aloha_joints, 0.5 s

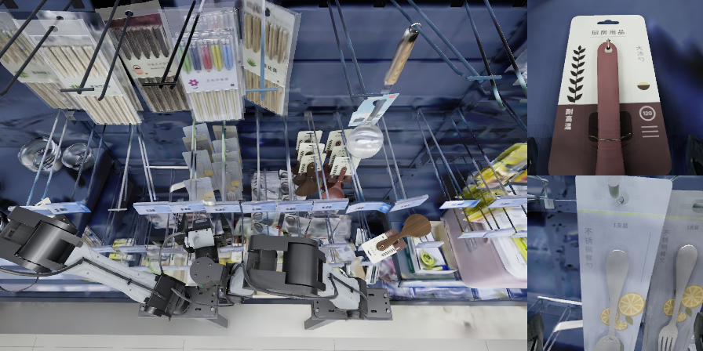R joints 84 124 50 76 73 -4, 203 167 954, 98 19 1, 19 -98 3, 94. L joints 72 128 63 19 23 21, 218 687 798, 57 50 -66, 66 -75 1, 93. Camera -102 -6 1707, 49 1 -87, 1 -100 -1
[1.251, 2.239, 1.107, 0.338, 0.394, 0.365, 0.95, 1.471, 2.157, 0.866, 1.330, 1.272, -0.063, 0.96]

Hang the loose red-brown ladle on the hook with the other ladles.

[1.239, 2.260, 1.141, 0.333, 0.364, 0.351, 0.95, 1.475, 2.160, 0.864, 1.336, 1.292, -0.070, 0.97]
